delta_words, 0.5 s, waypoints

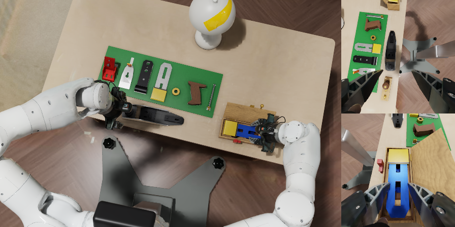R 319 1362 208, -48 86 16, 20 -7 98, 50. L -182 1210 255, 25 97 -3, -14 1 -99, 70. Camera 1413, -1 98 21, 100 1 0

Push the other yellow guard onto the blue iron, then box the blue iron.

R right 1 down 14 near 1 tipaway 0 close 12 L right 0 tipaway 0 open 1
